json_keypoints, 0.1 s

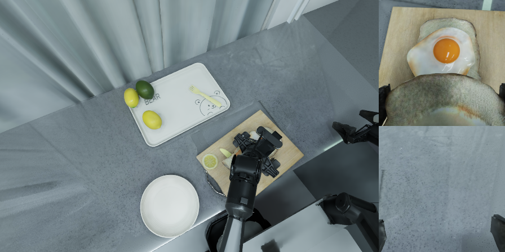R 251 -380 153, 82 -5 -57, -6 -100 0, 99. L 298 -75 120, 17 -56 -81, -96 -28 -1, 92. Camera 251 194 763, 32 -15 -94, -44 -90 0
{"right": {"points": [152.9, -373.8, 221.3, 254.9, -321.0, 152.6, 247.5, -439.3, 153.0]}, "left": {"points": [277.7, -7.6, 217.0, 244.6, -90.6, 119.2, 352.2, -58.8, 120.1]}}

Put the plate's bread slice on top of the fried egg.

{"right": {"points": [152.8, -373.7, 221.3, 254.9, -320.5, 152.6, 247.5, -439.7, 153.1]}, "left": {"points": [280.5, -17.3, 214.2, 249.7, -99.2, 116.3, 351.8, -69.0, 116.8]}}
